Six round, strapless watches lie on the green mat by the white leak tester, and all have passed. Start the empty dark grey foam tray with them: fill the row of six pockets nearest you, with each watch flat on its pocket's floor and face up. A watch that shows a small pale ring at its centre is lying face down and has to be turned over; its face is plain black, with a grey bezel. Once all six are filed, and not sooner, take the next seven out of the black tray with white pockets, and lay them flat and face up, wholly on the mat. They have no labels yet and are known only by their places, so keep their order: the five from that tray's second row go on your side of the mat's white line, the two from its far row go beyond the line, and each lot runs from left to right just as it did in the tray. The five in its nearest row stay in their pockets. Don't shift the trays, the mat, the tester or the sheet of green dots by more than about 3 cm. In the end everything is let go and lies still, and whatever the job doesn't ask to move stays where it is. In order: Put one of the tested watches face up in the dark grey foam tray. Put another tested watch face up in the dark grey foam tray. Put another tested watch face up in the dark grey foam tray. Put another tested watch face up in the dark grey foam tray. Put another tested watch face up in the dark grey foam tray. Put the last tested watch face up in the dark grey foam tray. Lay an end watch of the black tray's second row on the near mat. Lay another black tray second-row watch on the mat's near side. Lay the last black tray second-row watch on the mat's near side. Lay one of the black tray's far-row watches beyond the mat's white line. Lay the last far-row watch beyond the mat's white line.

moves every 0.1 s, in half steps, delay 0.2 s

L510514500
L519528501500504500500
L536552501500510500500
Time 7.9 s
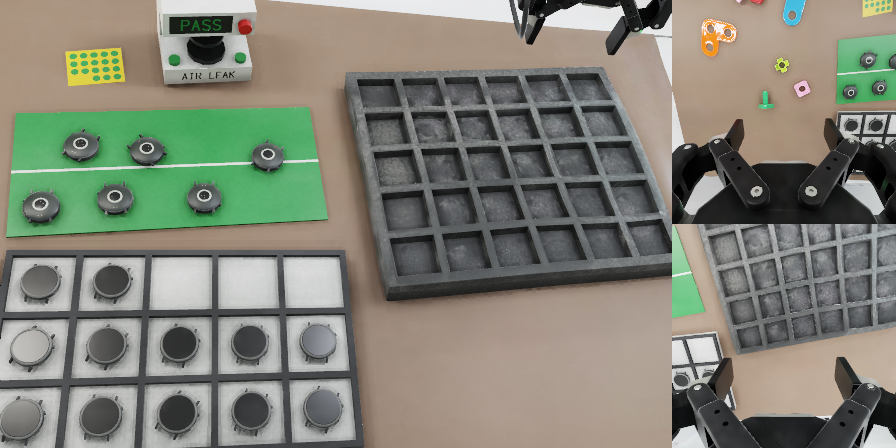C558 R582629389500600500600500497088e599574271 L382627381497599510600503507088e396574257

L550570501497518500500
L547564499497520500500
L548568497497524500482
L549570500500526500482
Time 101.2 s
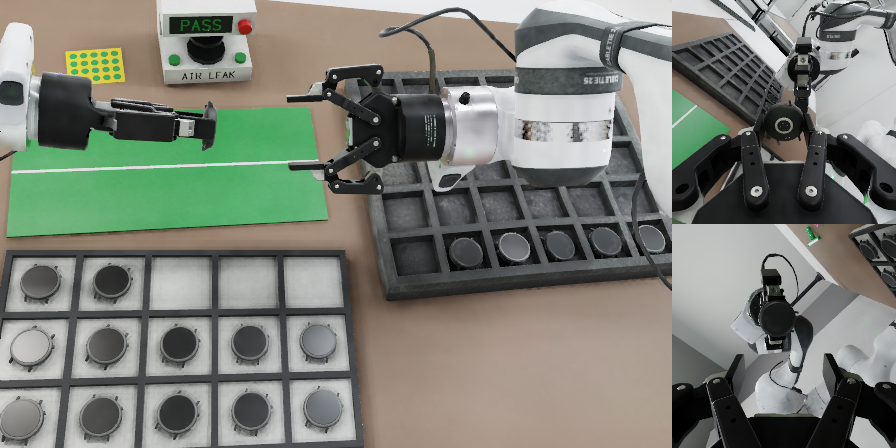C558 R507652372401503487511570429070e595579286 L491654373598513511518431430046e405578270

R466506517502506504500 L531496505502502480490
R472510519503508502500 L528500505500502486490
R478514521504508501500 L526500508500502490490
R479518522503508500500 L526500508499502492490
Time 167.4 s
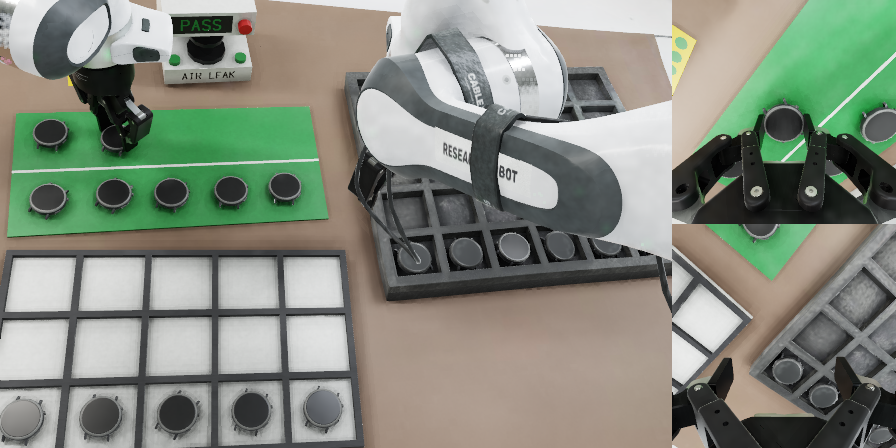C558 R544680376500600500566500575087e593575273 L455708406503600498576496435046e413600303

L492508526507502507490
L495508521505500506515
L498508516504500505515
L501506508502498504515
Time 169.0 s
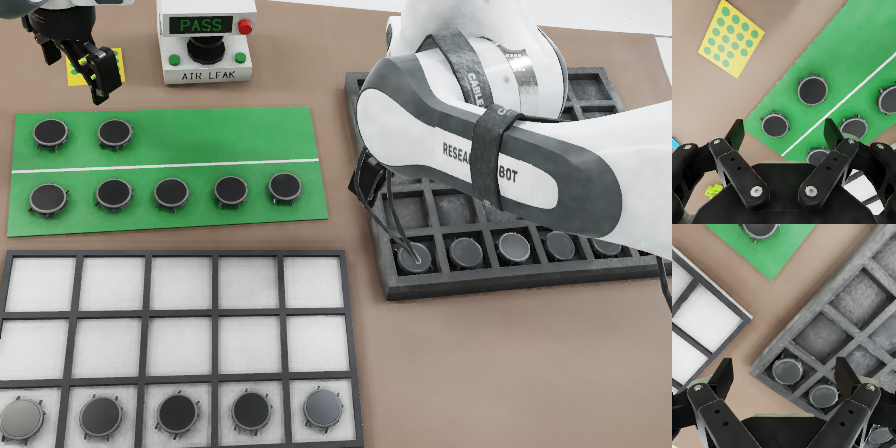C558 R544680376500600500566500575087e593575273 L438686412497600503577504436088e409594298

L469480444493504493500
L480486449493504493500
L483488451493504493500
L485486452493504493500
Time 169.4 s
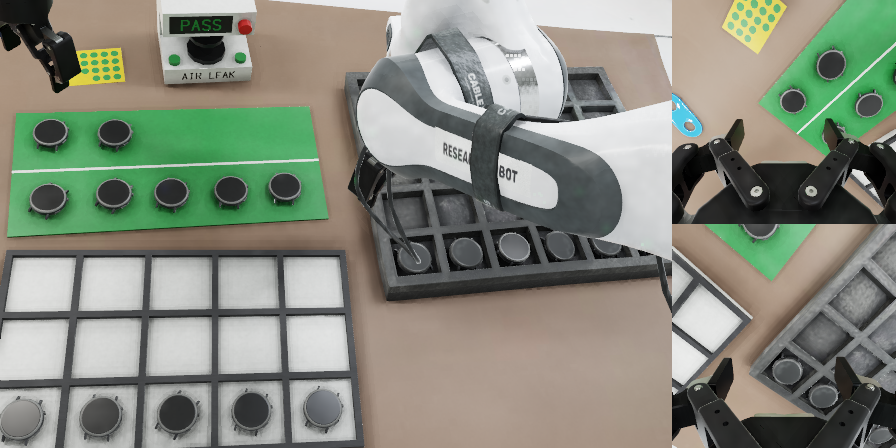C558 R544680376500600500566500575087e593575273 L431683410497600503577505436088e406590294

L485486452493502493500
L482484453494502491500
L482484453494504491500
L485484452494504491500
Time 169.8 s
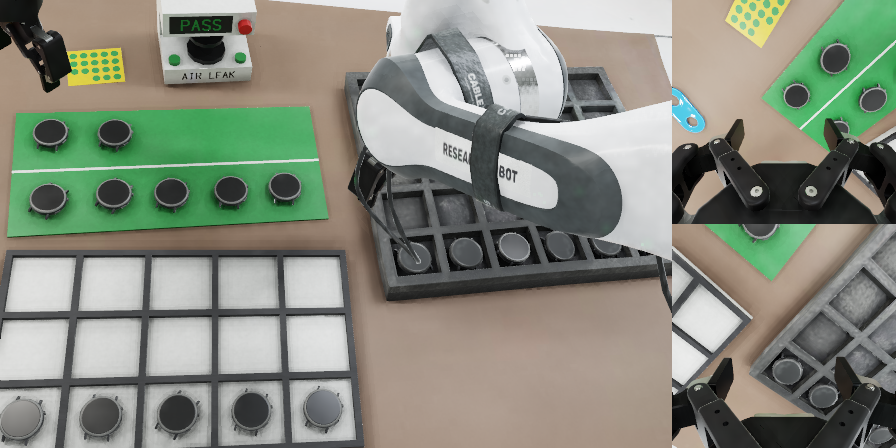C558 R544680376500600500566500575087e593575273 L429682410496600503577505436088e405590293

L491486454493504493500
L498490454493504493500
L501492457493504493500
L501494457494504491500
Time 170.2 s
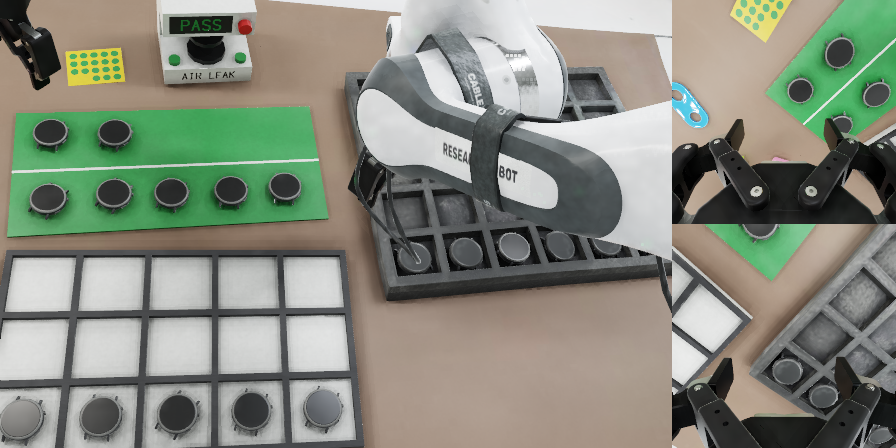C558 R544680376500600500566500575087e593575273 L427681409496600503577505436088e405589292

L503494458494504491500
L498494462495502494500
L496496470
L499500480
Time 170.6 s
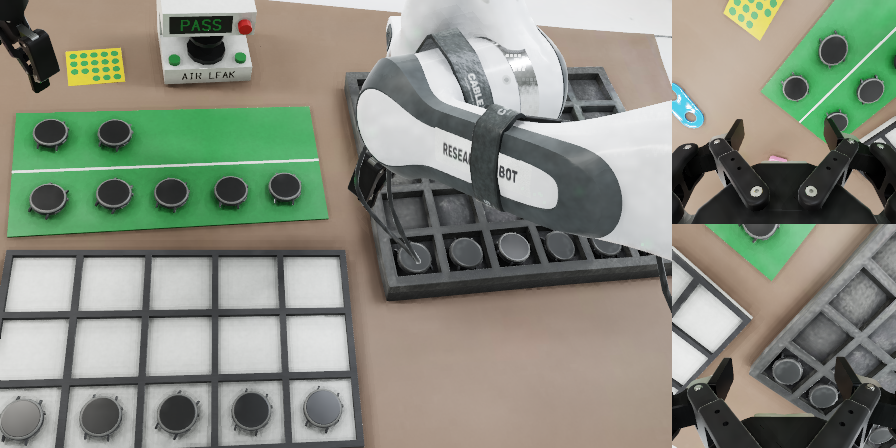C558 R544680376500600500566500575087e593575273 L427680406499600501576501435088e404588290

L501504491
L504506501
L504506505
L504504508
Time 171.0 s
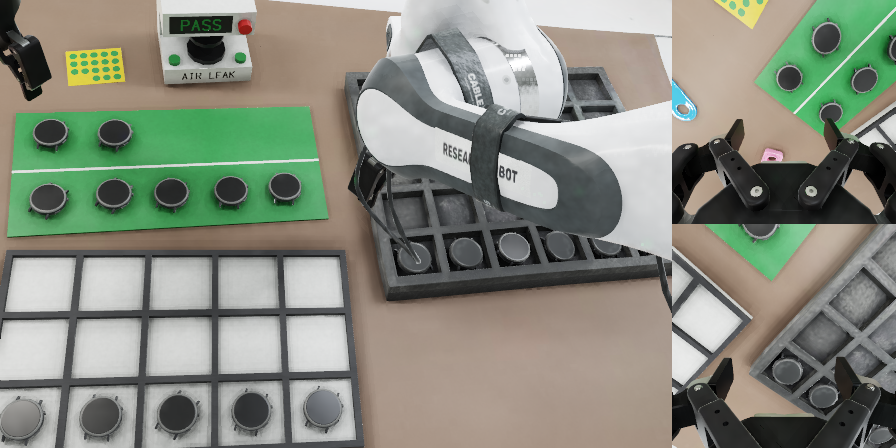C558 R544680376500600500566500575087e593575273 L426679403500600500576500435088e404586288

L503502510
L503502510
L501502508
L501502508
L501502508
L503502510
L503502510
L501502508
L501502508
L500500507
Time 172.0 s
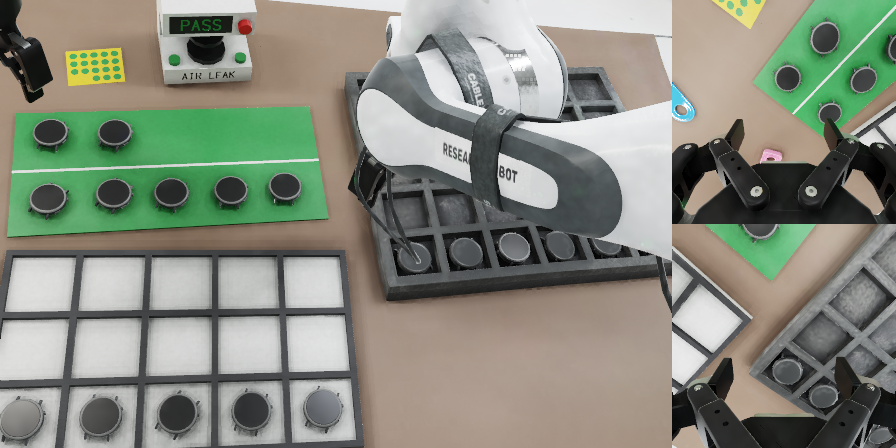C558 R544680376500600500566500575087e593575273 L427680403500600500576500435088e404586288

L501500506
hold
hold
hold
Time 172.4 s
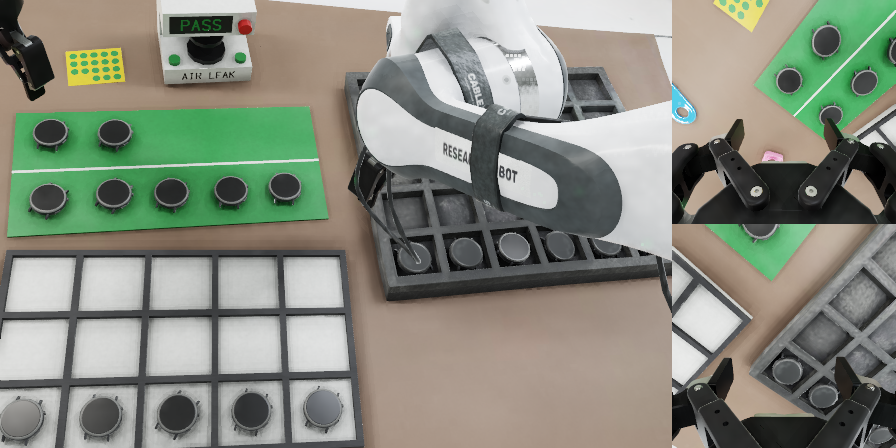C558 R544680376500600500566500575087e593575273 L427680404500600500576500435088e404586289

hold
hold
hold
hold
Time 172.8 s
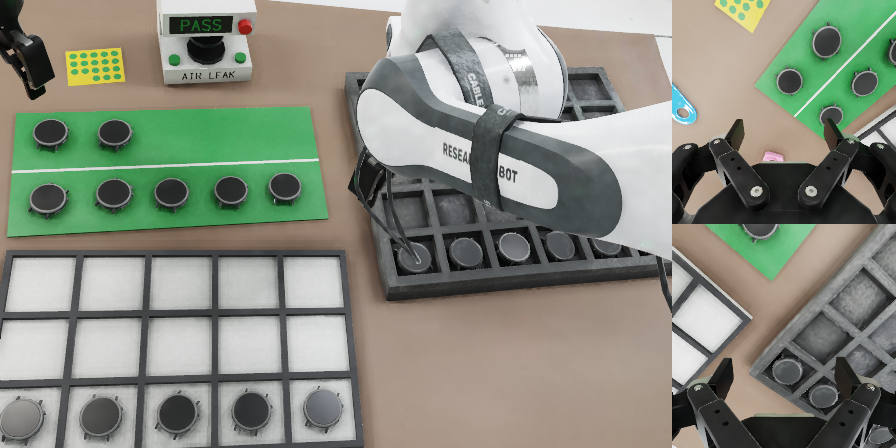C558 R544680376500600500566500575087e593575273 L427680404500600500576500435088e404587289

done
